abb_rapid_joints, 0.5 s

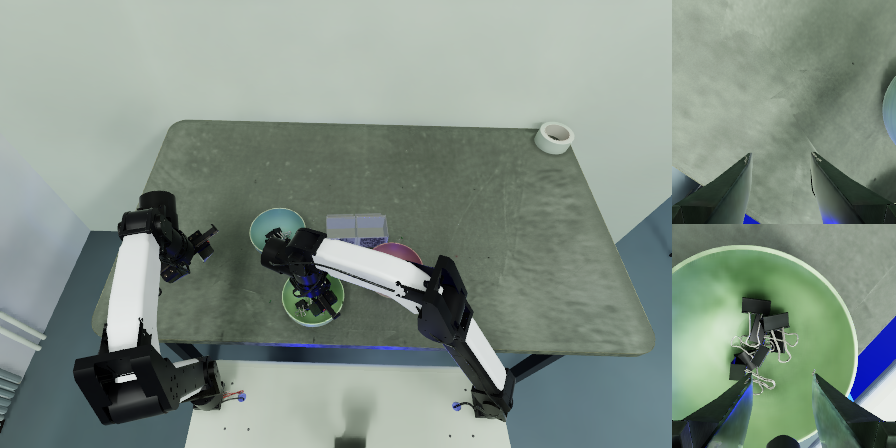R joints 66 127 115 -80 5 118, 193 81 93, 4 -7 -100, -79 -61 1, 34. L joints 13 69 64 -69 4 -29, 238 345 163, 24 0 -97, 65 -74 16, 35. Camera -162 34 922, 56 0 -83, 2 -100 1
T_ROB_R: MoveAbsJ [66.1,126.9,115.5,-80.0,4.9,118.3], vmax, fine, tool0;
T_ROB_R: g_MoveTo 34.5;
T_ROB_L: MoveAbsJ [13.2,69.2,63.9,-69.4,3.7,-29.0], vmax, fine, tool0;
T_ROB_L: g_MoveTo 35.3;

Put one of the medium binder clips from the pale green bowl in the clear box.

T_ROB_R: MoveAbsJ [64.0,125.2,98.9,-62.3,0.8,121.4], vmax, fine, tool0;
T_ROB_R: g_MoveTo 30.3;
T_ROB_L: g_MoveTo 34.0;
